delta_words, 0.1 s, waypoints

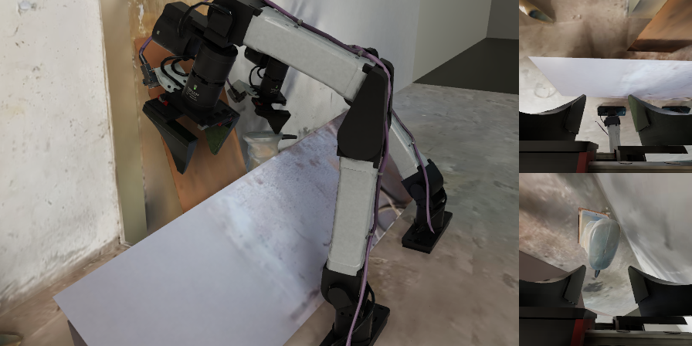R 23 449 1452, -31 93 20, -34 -31 89, 87. L -111 316 834, -40 88 26, 52 -1 86, 87. Camera 631, -1 39 92, 100 1 0

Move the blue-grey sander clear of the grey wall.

R left 6 down 4 away 2 tipaway 1 ccw 2 tipright 1
